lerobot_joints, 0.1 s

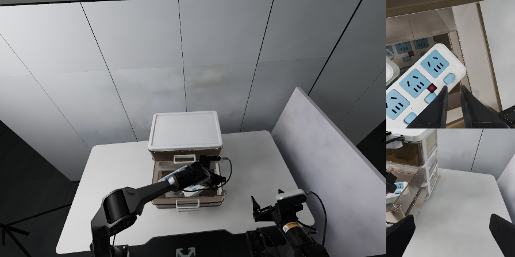R joints 3 -1 -29 0 63 -8, 108 -304 267, 88 5 -46, 11 -99 9, 100. L joints -63 114 -95 11 53 -56, 241 -116 167, 30 -28 -91, -27 -94 20, 16. Camera -118 -29 920, 67 -4 -74, -9 -100 -3
{"right_j1.pos": 2.5, "right_j2.pos": -0.9, "right_j3.pos": -29.1, "right_j4.pos": -0.1, "right_j5.pos": 62.6, "right_j6.pos": -7.9, "right_grip.pos": 100, "left_j1.pos": -63.4, "left_j2.pos": 113.7, "left_j3.pos": -94.5, "left_j4.pos": 11.4, "left_j5.pos": 53.1, "left_j6.pos": -55.9, "left_grip.pos": 16}

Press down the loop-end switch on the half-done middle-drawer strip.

{"right_j1.pos": 2.5, "right_j2.pos": -0.9, "right_j3.pos": -29.1, "right_j4.pos": -0.1, "right_j5.pos": 62.6, "right_j6.pos": -7.9, "right_grip.pos": 100, "left_j1.pos": -63.9, "left_j2.pos": 114.9, "left_j3.pos": -96.2, "left_j4.pos": 13.3, "left_j5.pos": 51.7, "left_j6.pos": -56.1, "left_grip.pos": 15}
